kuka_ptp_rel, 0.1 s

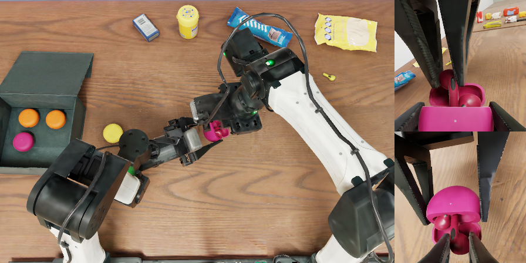R joints 28 104 92 -69 -17 -75, 309 -32 165, -2 32 -95, 97 23 6, 15. L joints -23 111 23 85 45 14, 298 -10 138, 37 -93 -2, -91 -35 -23, 49. Camera 31 31 906, 33 -1 -94, -1 -100 1

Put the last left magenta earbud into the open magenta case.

R: PTP_REL {A1 0.41, A2 -0.09, A3 0.07, A4 0.00, A5 -0.17, A6 0.18}
R: GRIP(10.6)
L: GRIP(37.9)
